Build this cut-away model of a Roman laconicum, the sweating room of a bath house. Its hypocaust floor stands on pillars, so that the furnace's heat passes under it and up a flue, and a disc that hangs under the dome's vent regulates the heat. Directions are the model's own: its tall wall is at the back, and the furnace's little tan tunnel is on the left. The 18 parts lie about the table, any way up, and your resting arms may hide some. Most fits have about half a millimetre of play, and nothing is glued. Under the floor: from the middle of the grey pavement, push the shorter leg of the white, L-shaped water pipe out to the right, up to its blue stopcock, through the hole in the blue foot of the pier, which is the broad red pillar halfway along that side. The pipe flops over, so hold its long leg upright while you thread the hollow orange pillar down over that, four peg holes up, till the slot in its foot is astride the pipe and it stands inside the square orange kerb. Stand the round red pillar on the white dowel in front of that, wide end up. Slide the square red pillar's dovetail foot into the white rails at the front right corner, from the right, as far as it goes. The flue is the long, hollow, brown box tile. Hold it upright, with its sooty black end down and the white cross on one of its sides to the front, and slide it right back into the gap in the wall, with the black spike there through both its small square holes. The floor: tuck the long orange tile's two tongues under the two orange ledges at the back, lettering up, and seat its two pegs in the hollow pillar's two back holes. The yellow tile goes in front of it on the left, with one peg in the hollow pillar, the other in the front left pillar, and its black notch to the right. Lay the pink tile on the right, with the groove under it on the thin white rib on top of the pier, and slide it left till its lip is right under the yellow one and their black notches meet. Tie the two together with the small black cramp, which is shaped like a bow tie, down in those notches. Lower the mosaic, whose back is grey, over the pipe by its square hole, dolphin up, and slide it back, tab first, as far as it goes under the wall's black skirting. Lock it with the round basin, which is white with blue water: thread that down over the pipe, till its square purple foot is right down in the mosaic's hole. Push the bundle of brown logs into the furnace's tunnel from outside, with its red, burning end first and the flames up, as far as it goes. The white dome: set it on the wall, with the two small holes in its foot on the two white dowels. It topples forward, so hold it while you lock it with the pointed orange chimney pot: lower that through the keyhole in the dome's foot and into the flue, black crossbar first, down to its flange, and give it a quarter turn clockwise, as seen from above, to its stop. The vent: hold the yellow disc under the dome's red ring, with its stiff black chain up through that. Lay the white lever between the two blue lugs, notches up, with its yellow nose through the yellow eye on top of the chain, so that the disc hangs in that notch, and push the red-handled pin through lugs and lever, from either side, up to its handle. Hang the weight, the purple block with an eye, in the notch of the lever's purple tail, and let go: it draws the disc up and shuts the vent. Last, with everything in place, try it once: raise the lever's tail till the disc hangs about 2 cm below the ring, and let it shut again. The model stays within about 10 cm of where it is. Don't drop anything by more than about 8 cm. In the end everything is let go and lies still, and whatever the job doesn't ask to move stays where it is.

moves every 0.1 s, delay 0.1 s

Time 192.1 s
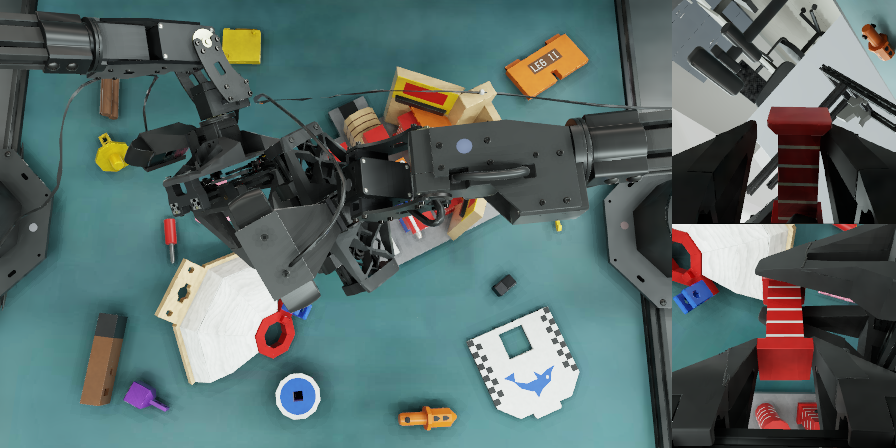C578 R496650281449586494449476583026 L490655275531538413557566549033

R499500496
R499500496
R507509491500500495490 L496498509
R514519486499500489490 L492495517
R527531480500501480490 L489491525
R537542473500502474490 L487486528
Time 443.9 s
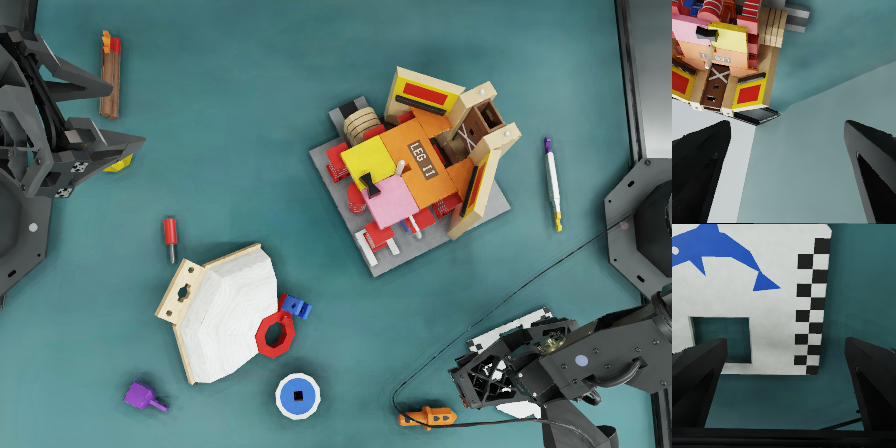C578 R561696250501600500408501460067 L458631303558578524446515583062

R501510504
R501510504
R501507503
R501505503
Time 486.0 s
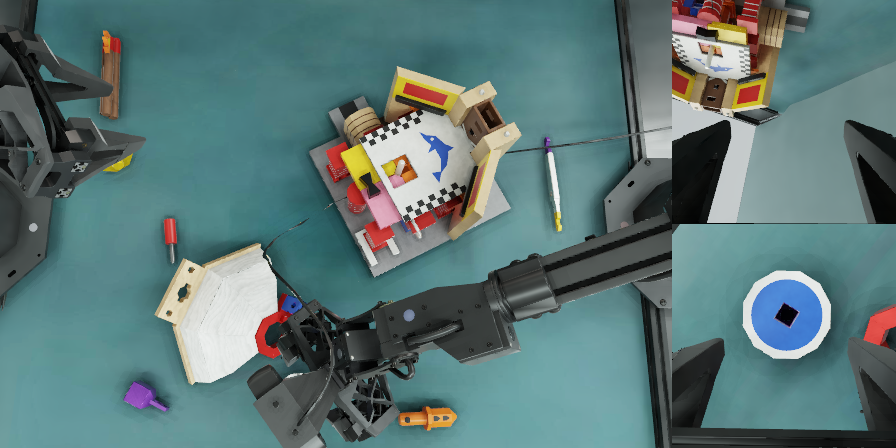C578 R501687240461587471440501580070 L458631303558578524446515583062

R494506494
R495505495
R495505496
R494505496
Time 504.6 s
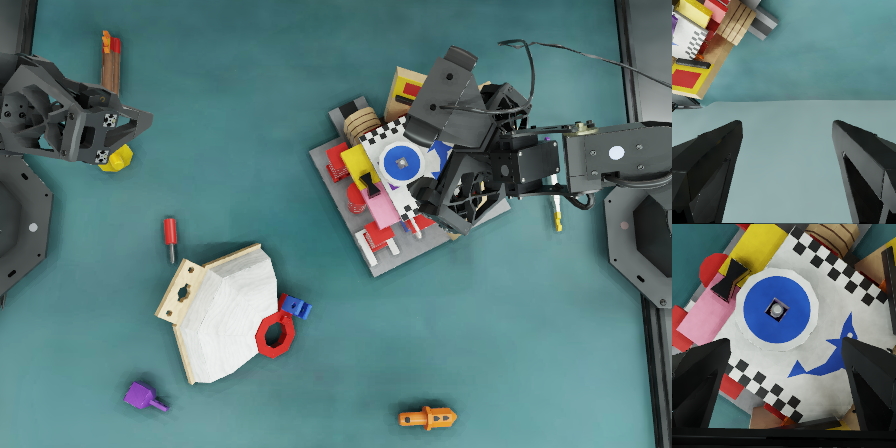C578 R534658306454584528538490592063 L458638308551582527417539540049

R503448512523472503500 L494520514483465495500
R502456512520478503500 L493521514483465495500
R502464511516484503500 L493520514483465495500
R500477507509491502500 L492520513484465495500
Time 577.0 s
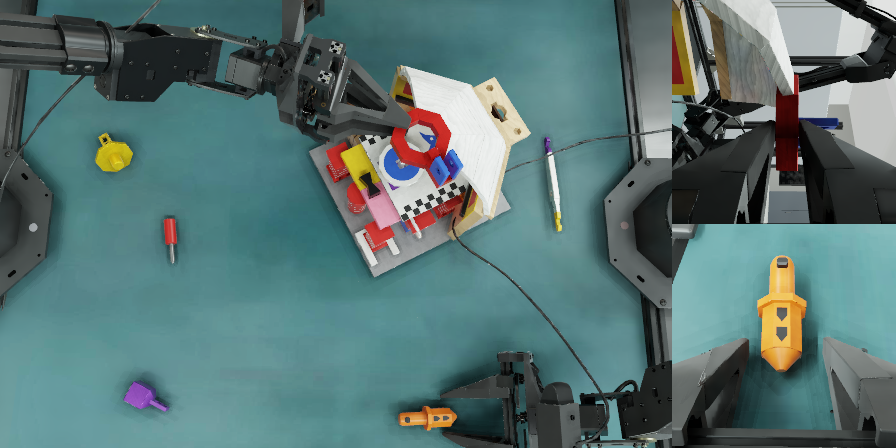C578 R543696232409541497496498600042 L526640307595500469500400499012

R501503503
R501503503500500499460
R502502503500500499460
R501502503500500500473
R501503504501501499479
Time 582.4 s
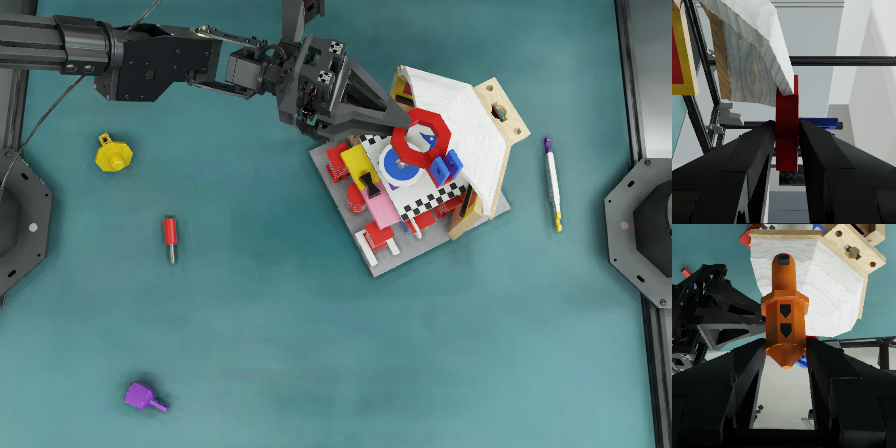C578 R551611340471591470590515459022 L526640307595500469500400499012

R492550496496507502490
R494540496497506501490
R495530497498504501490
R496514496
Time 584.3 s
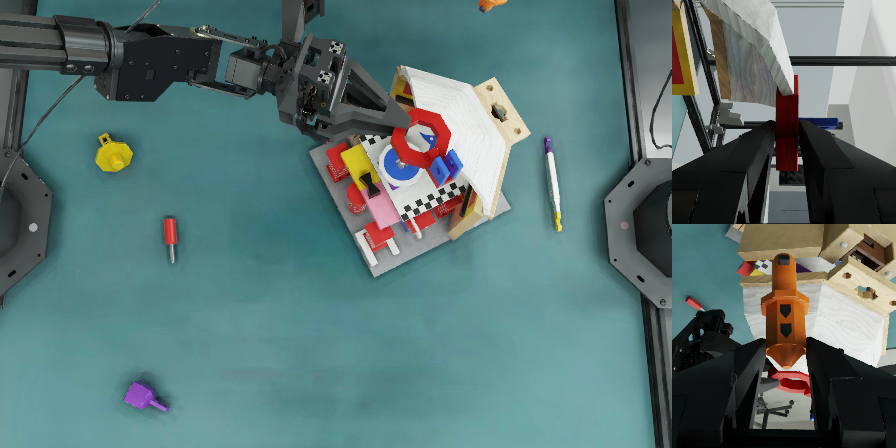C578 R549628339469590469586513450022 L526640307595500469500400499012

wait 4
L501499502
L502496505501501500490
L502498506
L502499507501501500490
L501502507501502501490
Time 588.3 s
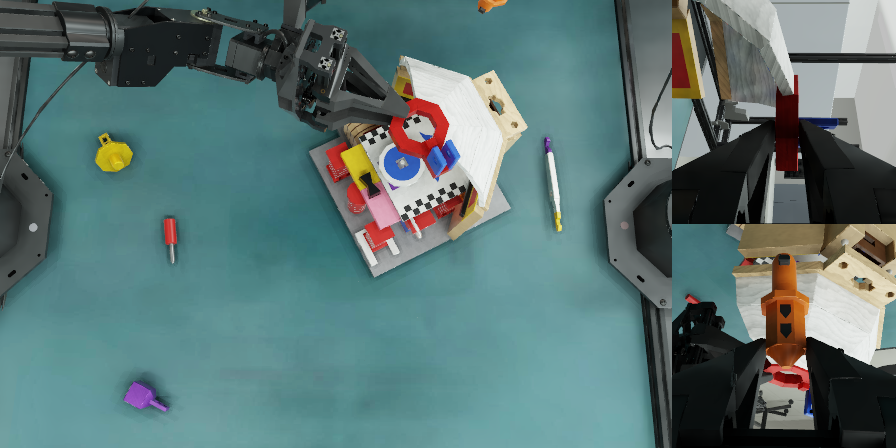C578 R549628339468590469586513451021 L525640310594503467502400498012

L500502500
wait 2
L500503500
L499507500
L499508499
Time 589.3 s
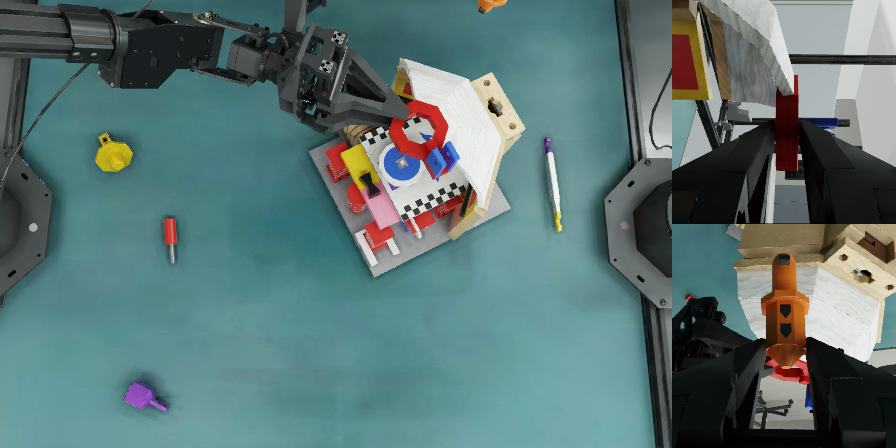C578 R549628339468590469586513451021 L525642310594503467502400499012

L499503499500501500490
L500499500
hold
hold
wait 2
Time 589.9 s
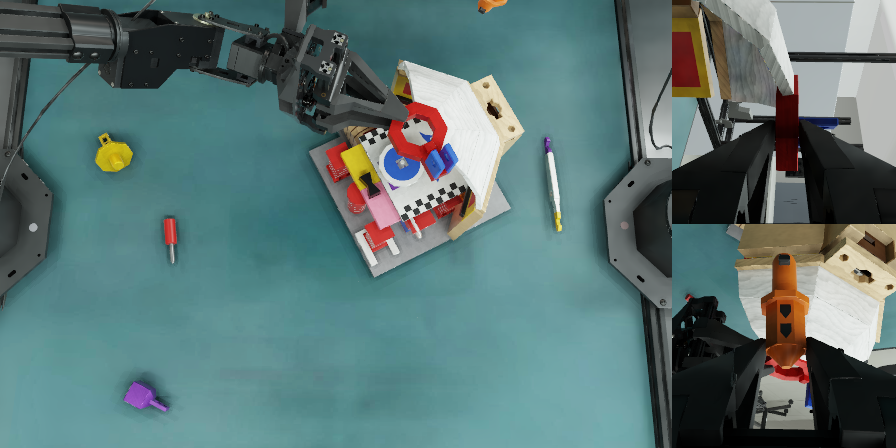C578 R549628339468590469586513451021 L525642310594503466503400499012

L500500501
L500502502499500499490
L500504501
L500505501
L501504501
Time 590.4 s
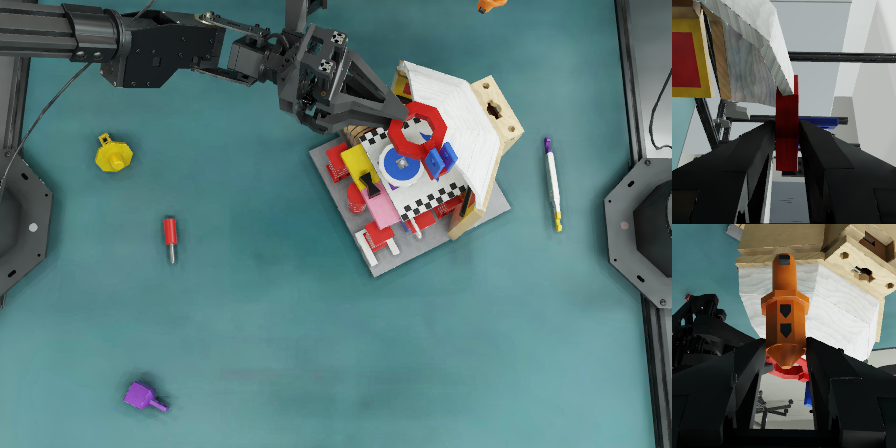C578 R549628339468590469586513451021 L525643310594502466502400500012

L500505501501500500490
L500504500
hold
hold
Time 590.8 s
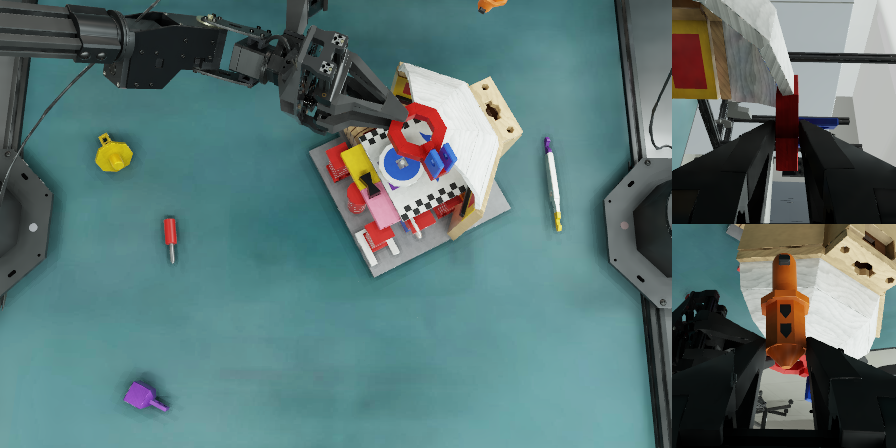C578 R549628339468590469586513451021 L525644311594502466502400499012

hold
hold
hold
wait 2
L499501500499501501490
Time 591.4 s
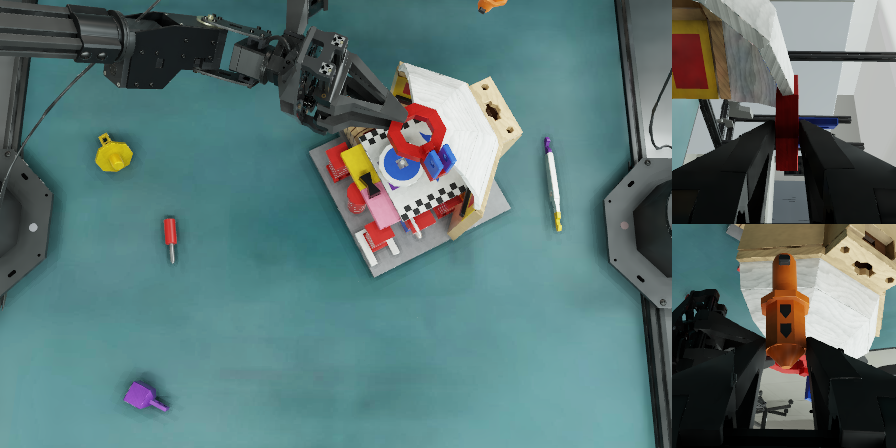C578 R549628339468590469586513451021 L525644310594502465502400499012

L498502500
hold
hold
hold
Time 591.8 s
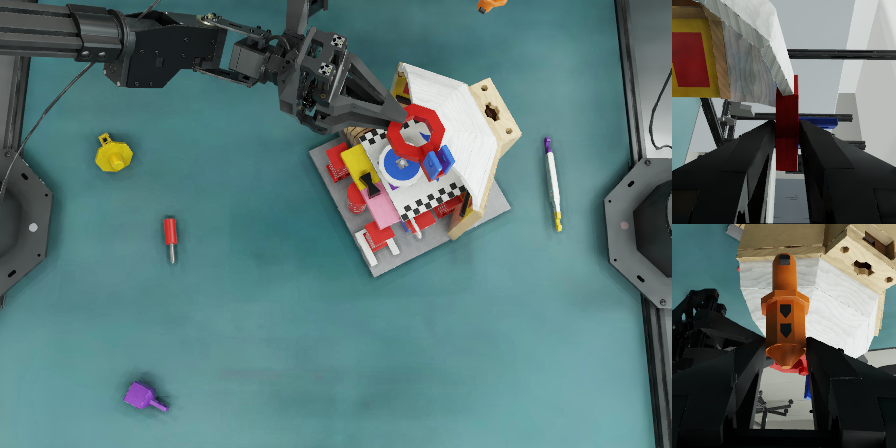C578 R549628339468590469586513451021 L525644310594503465502400499012

hold
hold
L500501500
hold
hold
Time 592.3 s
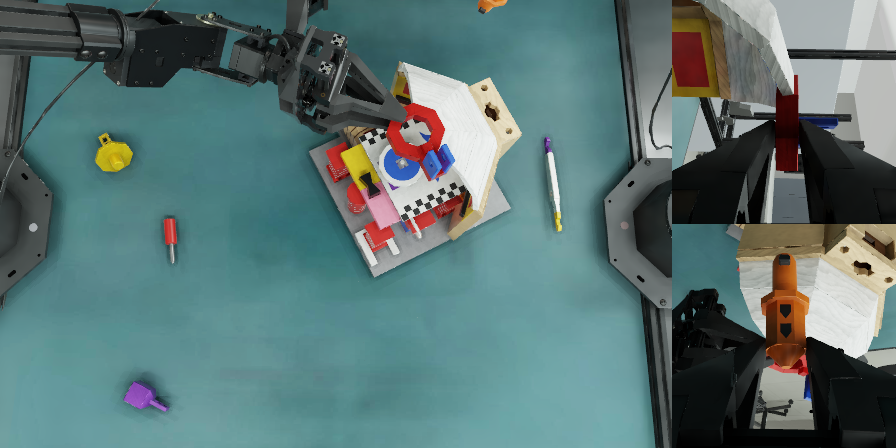C578 R549628339468590469586513451021 L525644311594503465502400499012

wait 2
R501502495499493499490
R503505490498486497490
R503505486497481496490
R501506486497480496490
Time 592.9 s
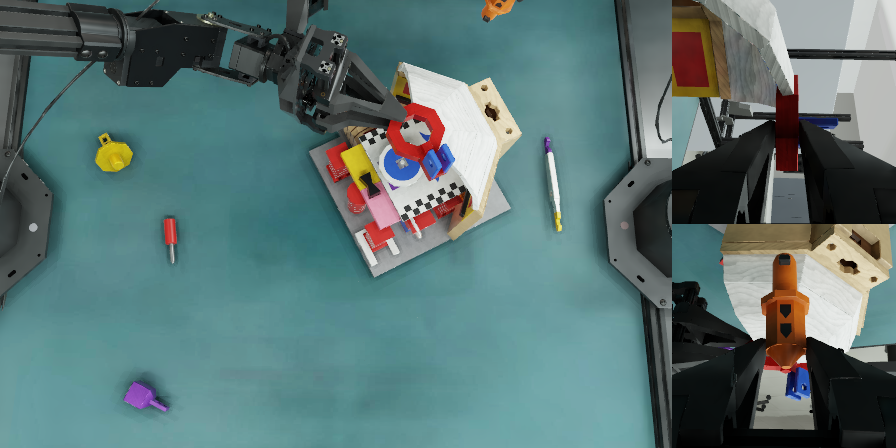C578 R550629336475589463592510463021 L525644311594503465502400499012

R501506486497480496490
R502506487497480496490
R502506487497480496490
R502505487497480496490
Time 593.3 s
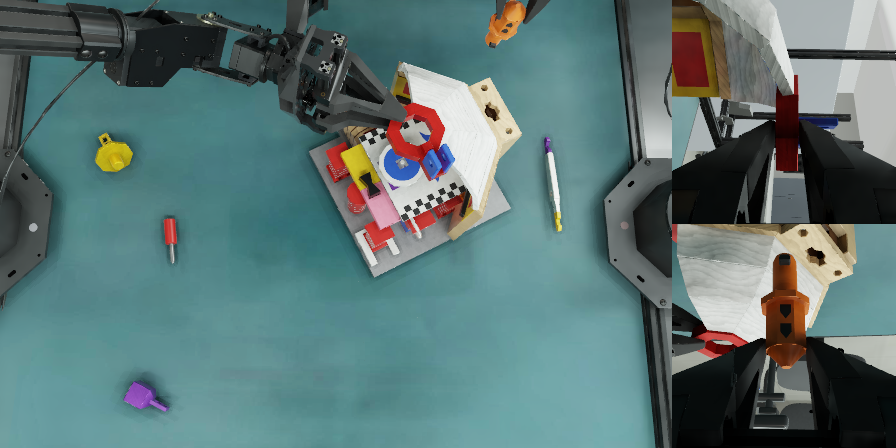C578 R551631330490588454599505487021 L525644311594503465502400499012

R502506487497480496490
R502505486497480496490
R502505487498480496490
R502505487498480496490
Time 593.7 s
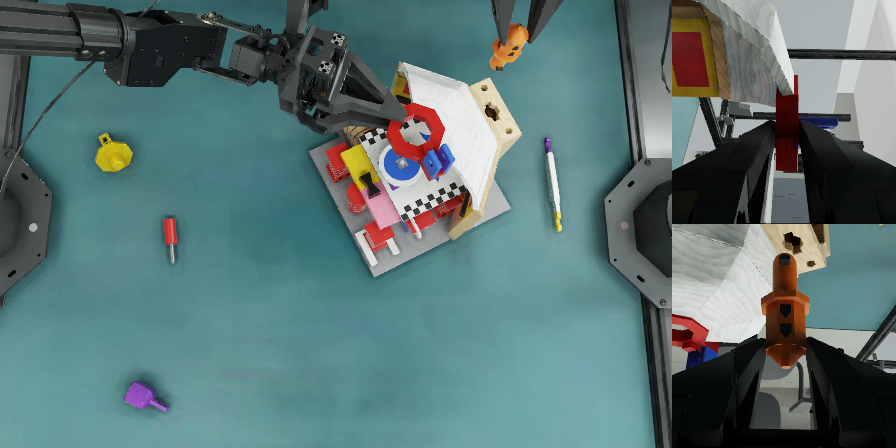C578 R553633325505587450599500512021 L525644311594503465502400499012

R502507489498482497490
R501509490499484498490
R501508492500487498490
R501506495500492498490
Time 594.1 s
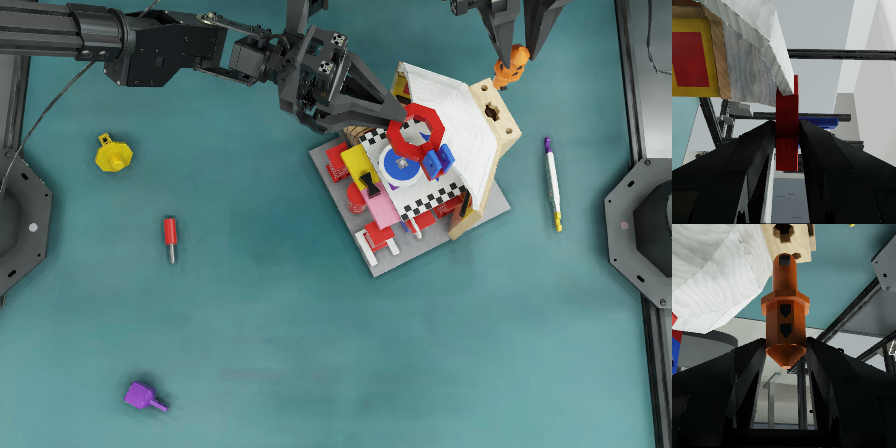C578 R553635322517586452595499532021 L525644311594503465503400499012

R502507496499493498490
R503508497499493498490
R502509495500492498490
R502508496500494498490
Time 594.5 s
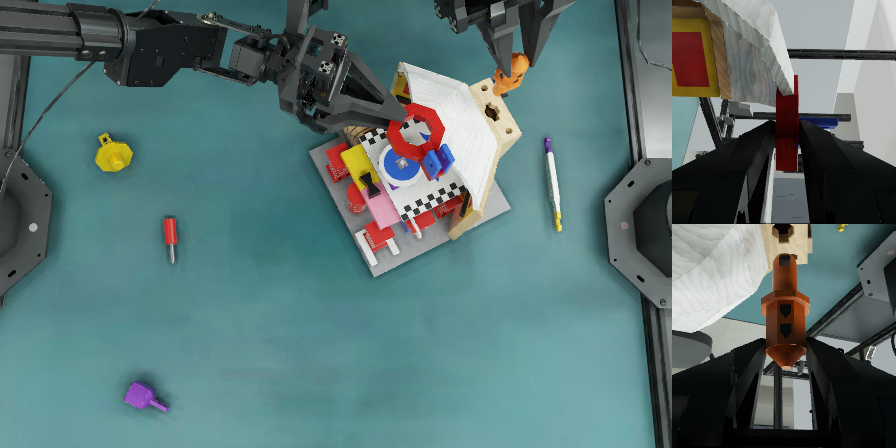C578 R554636320521586453592499540021 L525644311594503465503400499012

R501507496499495499490
R501507496499495499490
R501507497500496499490
R501504498
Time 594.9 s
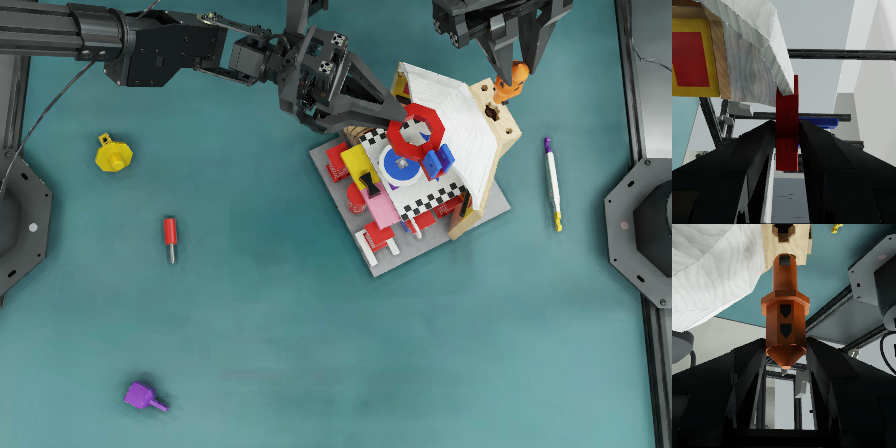C578 R554638319524586454589499545021 L525644311594503465503400499012

R501503499
R501503500
R501503500
R501502500
R501502500
R501502500
R501503500
R501503500
R501502499
R501502499
R501503500
R501502500
R501502500
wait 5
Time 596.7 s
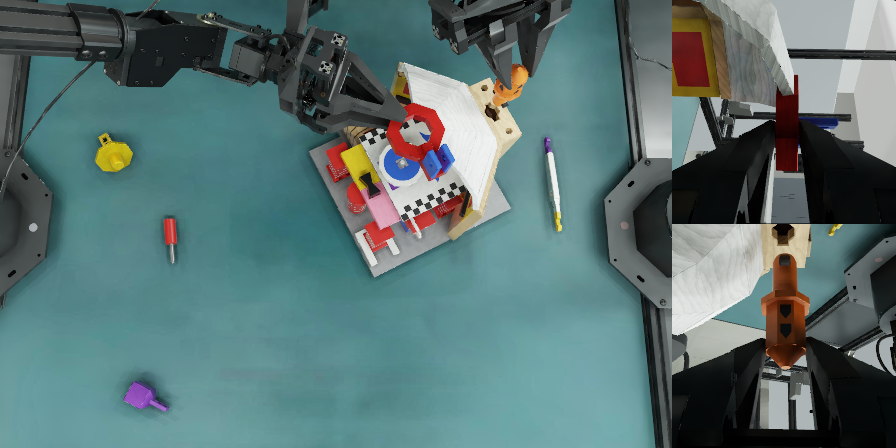C578 R554638319525585455589498546021 L525644311594503465503400499012

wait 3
R500502500499501500490
R500505501499502500490
R500508500498503500490
R500508501499503501490
R500505501
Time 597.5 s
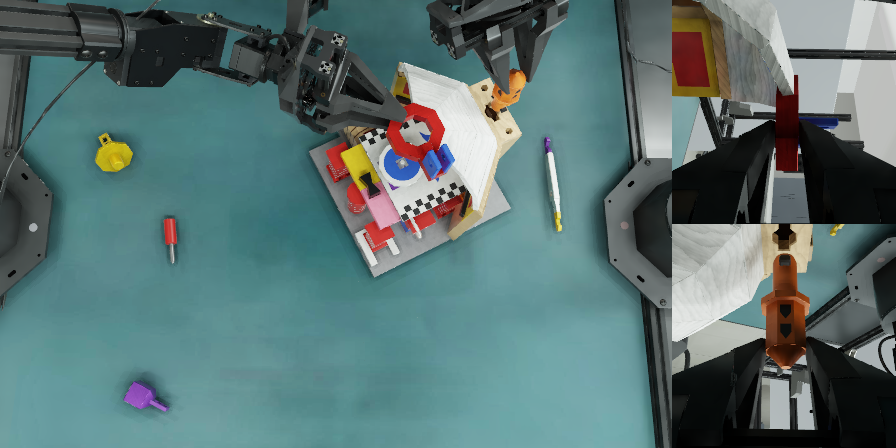C578 R554641318525585453589499545021 L525644311594503465503400499012

R500502502
hold
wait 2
R501499502
hold
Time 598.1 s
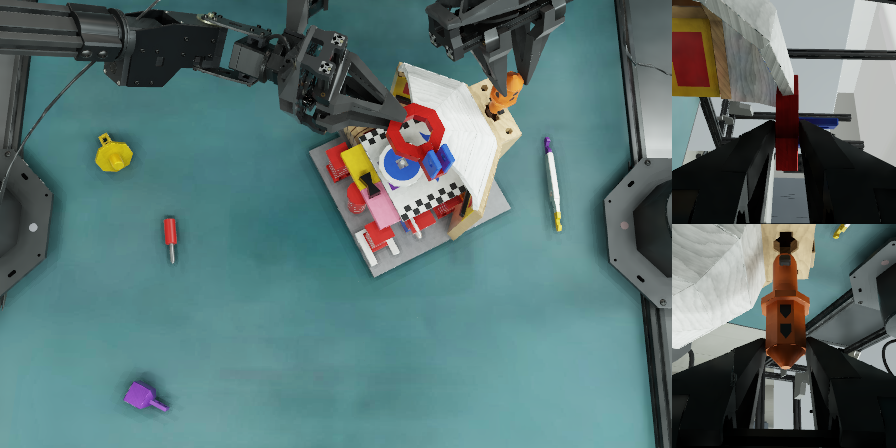C578 R554641319524585453590499544021 L525644311594503465503400499012

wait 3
R501498499
R500499500499500501490
R500500499
R501502500
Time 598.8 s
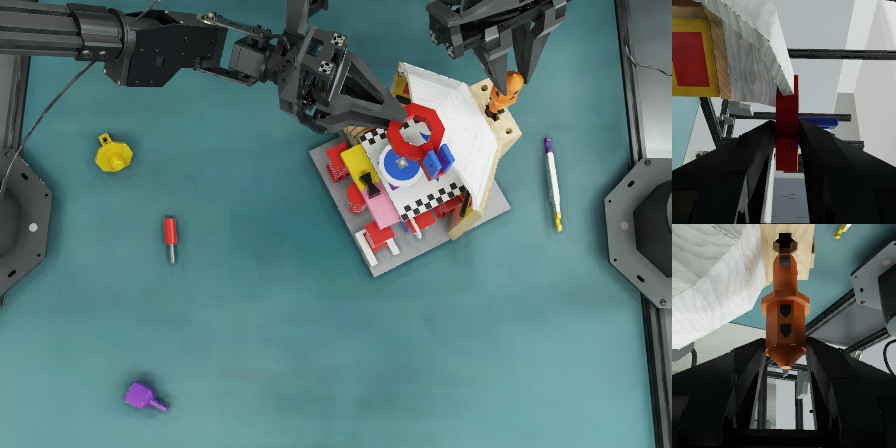C578 R554642319523584452590500543021 L525644311594503465503400499012

R501504500
R500504500
R500504499
R500504500
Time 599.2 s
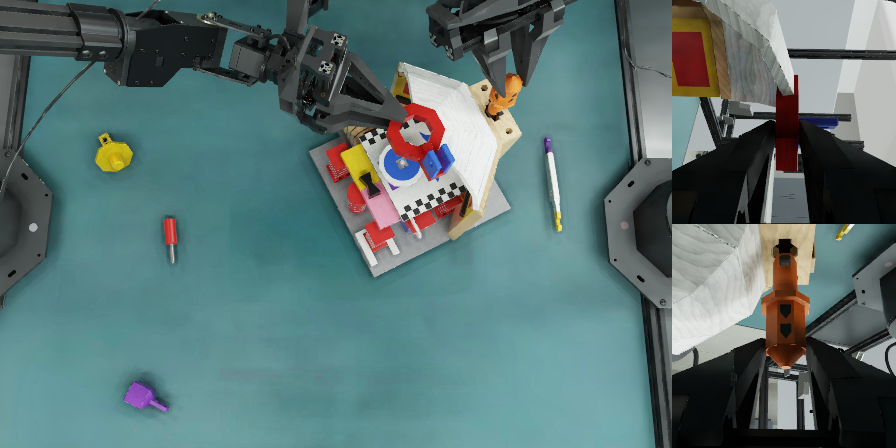C578 R554643319523584452590500543021 L525645311594503465503400499012

R500504500
R500505500
R501503499501500501490
R502500500501500502490
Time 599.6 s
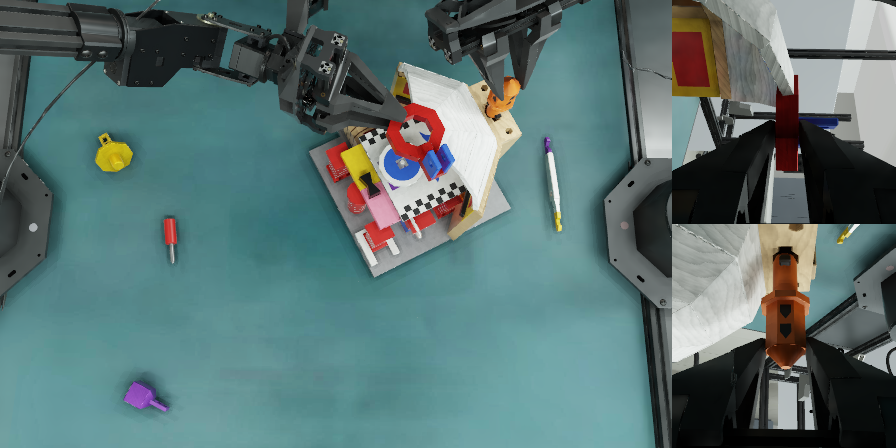C578 R554645319523584452590500543021 L525645311594503465503400499012

R501500499
R501501499
R501503499
R501504499
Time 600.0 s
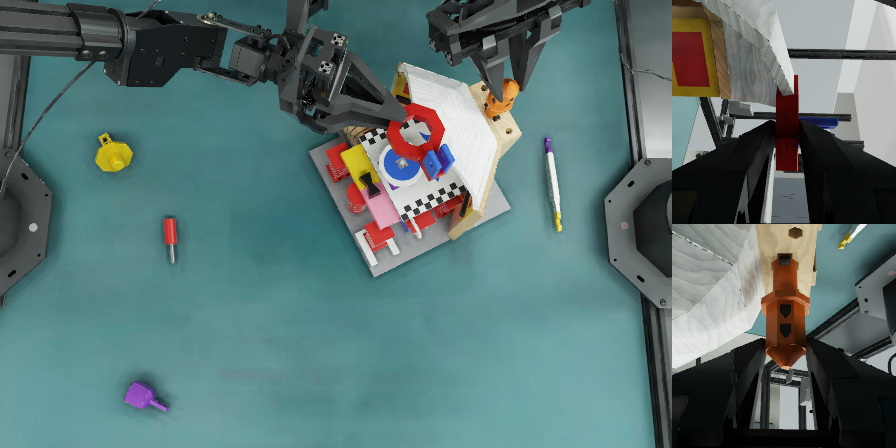C578 R554646319522585452591501543021 L525645311594503465503400499012

R500504499
R500505499
R500506499
R500507499500499499490
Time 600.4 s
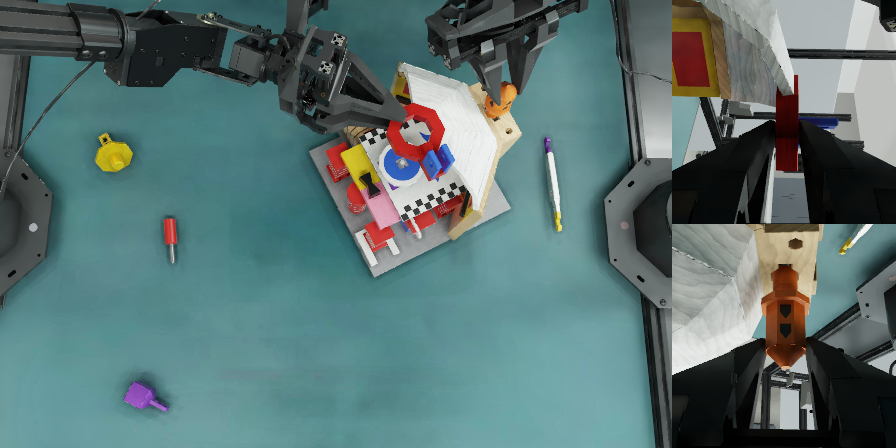C578 R554648319521585452591501542021 L525645311594503465503400499012

R499507499
R499508499
R500510499
R500510499
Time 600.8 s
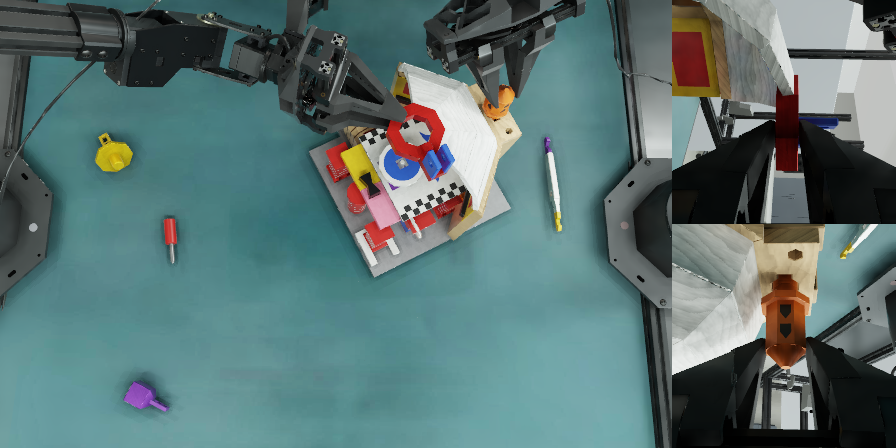C578 R554650319521585452591501542021 L525645311594503465503400499012

R499508499
R499508499
R500506499
R500505499
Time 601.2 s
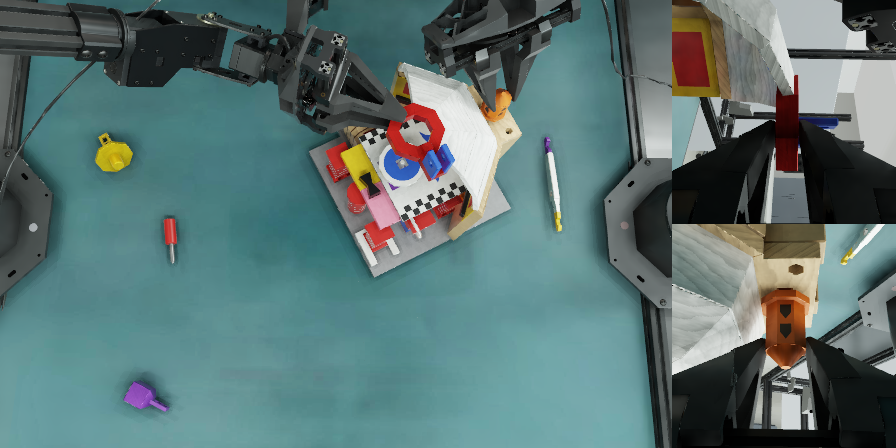C578 R554652319521585452591501542021 L525645311594503465503400499012

R500504499
R499503499
R499503499
R499503498
R500503499
R500503499
R500500500500500500490
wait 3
R501500500500507500490
R501499500500514501490
R501499499500519500490
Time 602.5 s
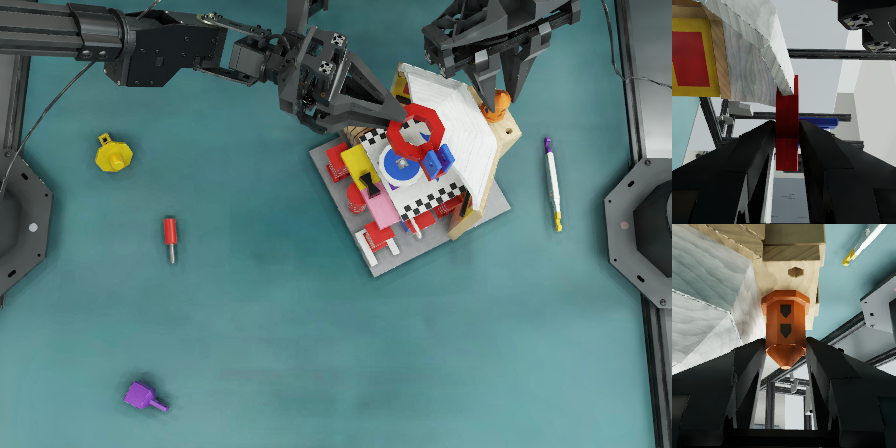C578 R554652318518585451593501536021 L525645311594503465503400499012

R502499500500520500490
R501499500499520500490
R501499500499520500490
R501499500499520500490
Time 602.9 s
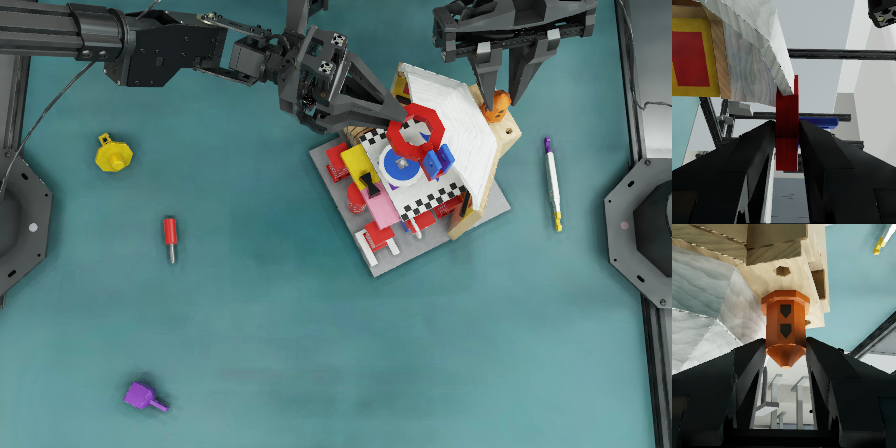C578 R554652318506585448599501513021 L525645311594503465503400499012

R501500500500520500490
R501499500500519500490
R501499500499519500490
R501499500499520500490
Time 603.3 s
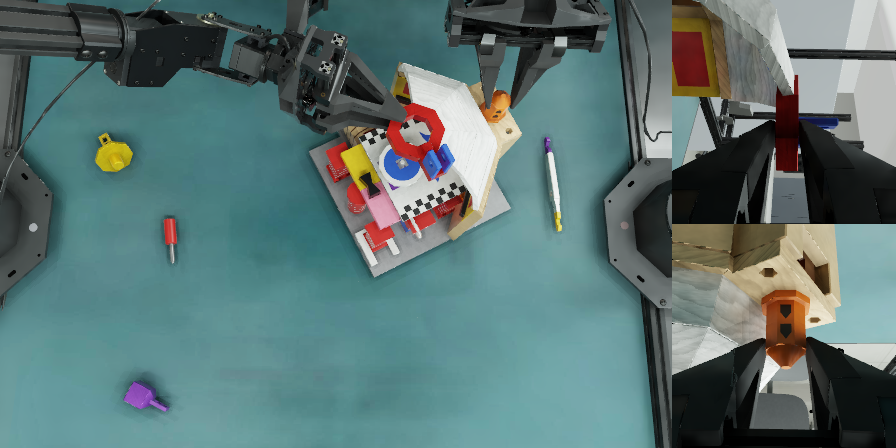C578 R554652318494585448599501489021 L525645311594503465503400499012

R501500500499520500490
R501500500499520500490
R501499500499520500490
R501499500499520500490
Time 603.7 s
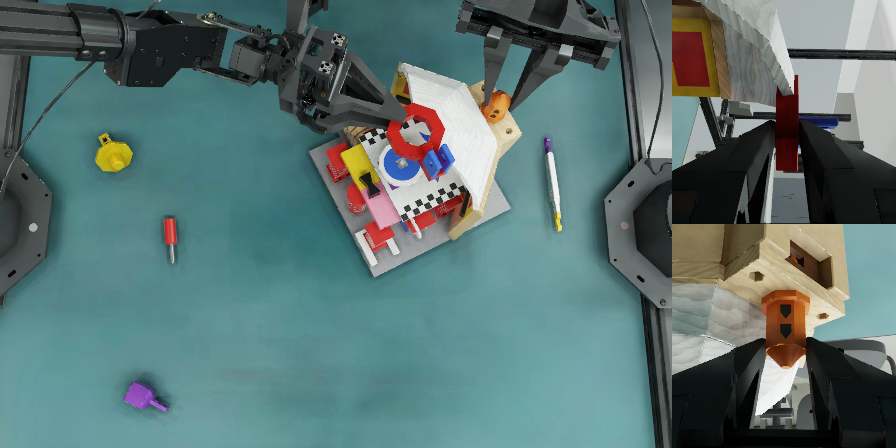C578 R554652318481585451594500465021 L525645311594503465503400500012

R501500500499520500490
R501500500499520500490
R501500500499520500490
R501500500499520499490
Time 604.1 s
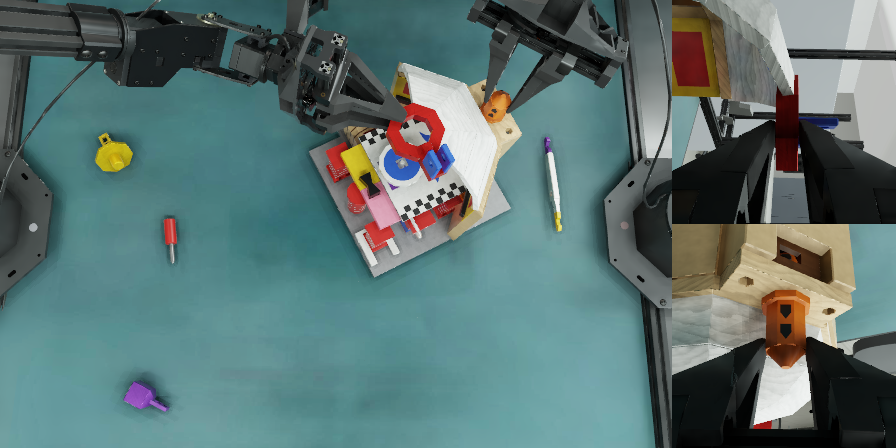C578 R553652318470585457583500444021 L525645311594503465503400500012

R501500501499519499490
R500499499499519500490
R500500500499519500490
R501500499499519500490
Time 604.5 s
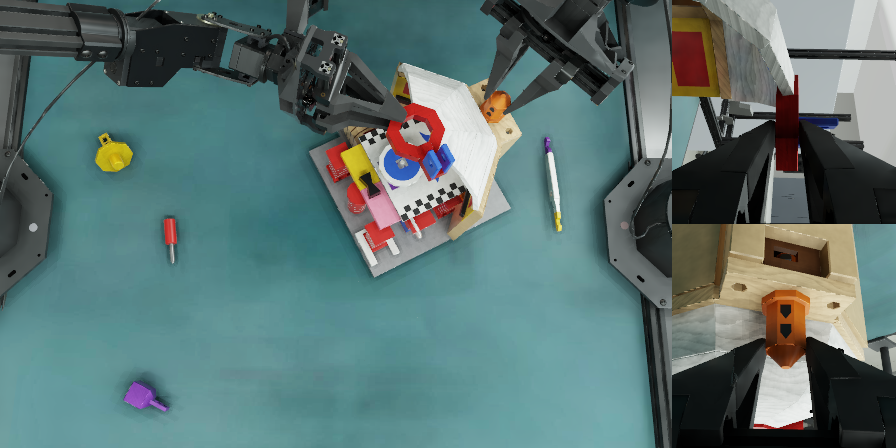C578 R553652318461585465567500425021 L525645311594503465503400500012

R501500499499519500490
R500500499499519500490
R500499500499519500490
R500499499499519500490
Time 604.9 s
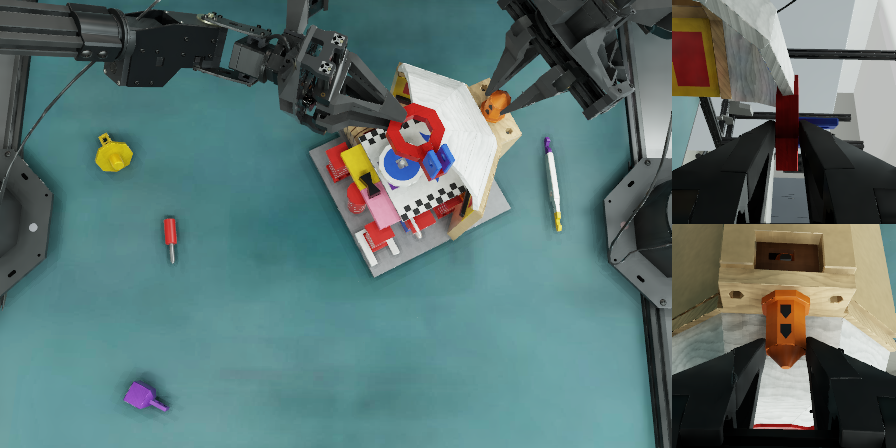C578 R553652319454585475547499412021 L525645311594503465503400500012

R500500500499519500490
R500499500500512500490
R500500500500500500490
R500500500500500500490
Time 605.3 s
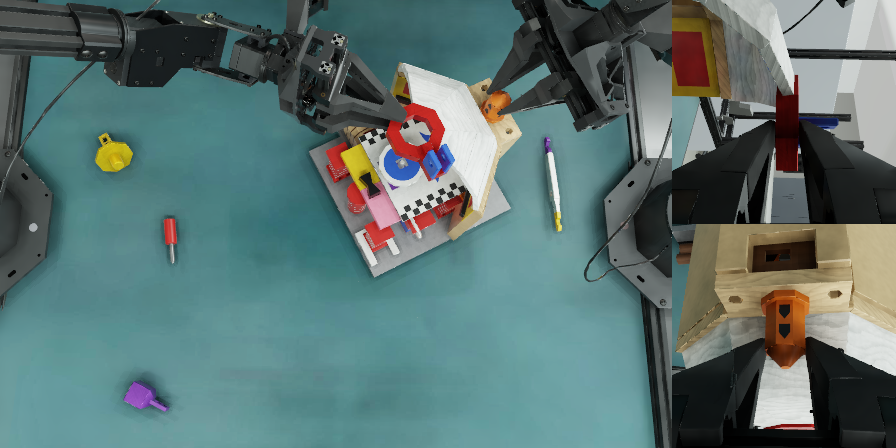C578 R553652319451585482535500406021 L525645311594503465503400500012

hold
hold
hold
hold
